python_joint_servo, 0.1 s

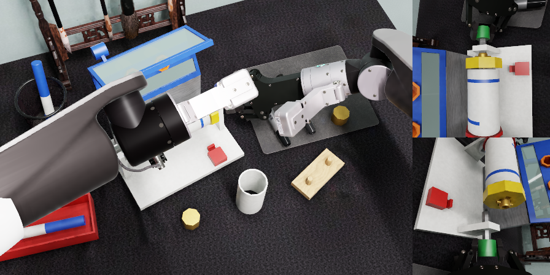R joints 61 26 -87 -29 8 -56 20, 585 -131 57, 32 84 -44, 64 14 75, 27. L joints -89 22 106 -87 -60 62 -3, 523 35 109, 45 -3 -89, -88 -20 -44, 22. Camera 119 59 840, 46 -14 -88, -29 -96 0
right.servo_j([1.071, 0.461, -1.521, -0.500, 0.133, -0.975, 0.349])
right.gripper.move(0.027)
left.servo_j([-1.561, 0.388, 1.851, -1.515, -1.045, 1.088, -0.051])
left.gripper.move(0.022)

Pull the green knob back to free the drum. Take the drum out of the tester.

right.servo_j([1.068, 0.456, -1.518, -0.489, 0.134, -0.985, 0.347])
right.gripper.move(0.066)
left.servo_j([-1.552, 0.434, 1.847, -1.564, -1.036, 1.047, -0.015])
left.gripper.move(0.000)
